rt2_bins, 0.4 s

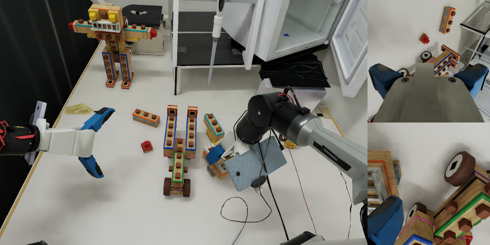R 270 -157 95, 22 13 -97, -50 86 0, 41. L 278 146 150, 48 -59 -65, 72 -16 68, 47. Camera -136 -16 705, 66 -5 -75, -3 -100 5

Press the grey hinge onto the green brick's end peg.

0 128 128 128 128 128 128 183 128 128 128 128 128 128 170
